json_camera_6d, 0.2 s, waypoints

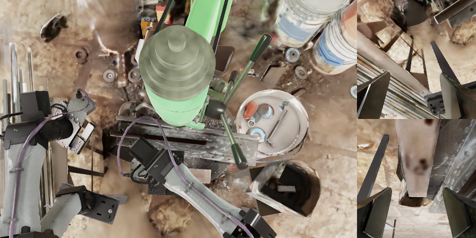R 0 178 873, 1 27 96, 5 -96 27, 78. L -314 48 849, 27 -7 96, 78 61 -17, 75. Camera 965, 0 -26 -96
{"right": {"position": [0.000, 0.178, 0.873], "rotation": [-0.999, -0.044, 0.027, 0.050, -0.962, 0.267], "gripper": 0.078}, "left": {"position": [-0.314, 0.048, 0.849], "rotation": [0.573, -0.790, -0.216, 0.775, 0.609, -0.170], "gripper": 0.075}}

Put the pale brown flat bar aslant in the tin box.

{"right": {"position": [-0.002, 0.180, 0.903], "rotation": [-0.998, -0.037, 0.053, 0.050, -0.965, 0.258], "gripper": 0.078}, "left": {"position": [-0.314, 0.048, 0.850], "rotation": [0.573, -0.790, -0.216, 0.775, 0.609, -0.170], "gripper": 0.076}}
